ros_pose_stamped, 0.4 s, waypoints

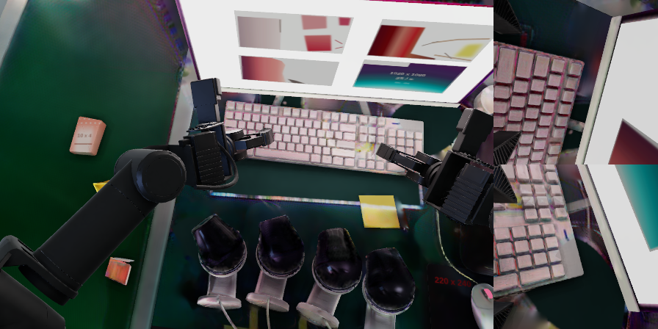R 569 -228 13, 58 17 -80, -14 -94 -30, 108. L 574 114 17, 58 -18 -80, 12 -95 30, 108. Camera 182 57 839, 37 5 -93, 12 -99 0
right_pose: {position: {x: 0.5689, y: -0.2278, z: 0.0128}, orientation: {x: -0.942, y: 0.113, z: -0.291, w: 0.124}}
right_gripper: {position: 0.1080}
left_pose: {position: {x: 0.5743, y: 0.1145, z: 0.0174}, orientation: {x: 0.943, y: 0.102, z: 0.292, w: 0.126}}
left_gripper: {position: 0.1080}

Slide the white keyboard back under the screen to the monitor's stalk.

right_pose: {position: {x: 0.5678, y: -0.2094, z: 0.0125}, orientation: {x: -0.942, y: 0.112, z: -0.290, w: 0.125}}
left_pose: {position: {x: 0.5724, y: 0.0944, z: 0.0158}, orientation: {x: 0.943, y: 0.099, z: 0.291, w: 0.128}}
left_gripper: {position: 0.1079}
